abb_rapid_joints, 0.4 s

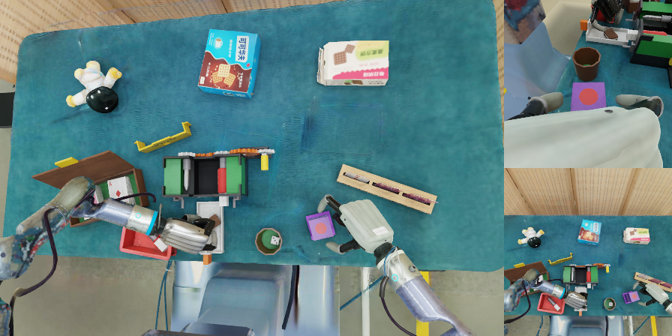R joints 9 -62 22 -89 -126 42 55, 287 -275 127, -22 79 -58, 97 26 -1, 67, tips -9 89 128, -19 149 140, -25 92 89, -46 87 89, -60 89 72. L joints -77 -99 29 -46 127 77 20, 278 38 46, 8 1 -100, -67 -74 -6, 42, tips 27 93 116, 48 137 134, 43 85 81, 56 87 66, 71 88 55. Camera 342 -253 906, 10 19 -98, 1 -98 -19
T_ROB_R: MoveAbsJ [8.8,-62.1,21.5,-88.8,-126.4,42.5,54.9], vmax, fine, tool0;
T_ROB_R: g_MoveTo 66.5;
T_ROB_R: Set_thumb [-8.6,88.6,128.4];
T_ROB_R: Set_index [-18.9,149.0,140.5];
T_ROB_R: Set_middle [-25.0,91.5,89.2];
T_ROB_R: Set_ring [-45.7,87.1,88.7];
T_ROB_R: Set_little [-59.6,88.8,71.6];
T_ROB_L: MoveAbsJ [-77.4,-99.1,28.9,-46.4,126.7,76.7,20.1], vmax, fine, tool0;
T_ROB_L: g_MoveTo 42.2;
T_ROB_L: Set_thumb [26.7,92.5,116.4];
T_ROB_L: Set_index [48.3,136.7,134.5];
T_ROB_L: Set_middle [43.3,85.2,81.3];
T_ROB_L: Set_ring [55.8,87.1,66.1];
T_ROB_L: Set_little [71.4,87.6,55.4];

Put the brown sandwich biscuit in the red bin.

T_ROB_R: MoveAbsJ [8.8,-62.1,21.5,-88.8,-126.3,42.6,54.9], vmax, fine, tool0;
T_ROB_R: g_MoveTo 63.9;
T_ROB_R: Set_thumb [-8.7,88.0,129.1];
T_ROB_R: Set_middle [-25.0,91.5,89.1];
T_ROB_L: MoveAbsJ [-75.7,-101.9,29.1,-42.6,126.6,77.0,19.5], vmax, fine, tool0;
T_ROB_L: g_MoveTo 47.8;
T_ROB_L: Set_thumb [26.6,92.7,116.0];
T_ROB_L: Set_index [48.3,136.0,134.4];
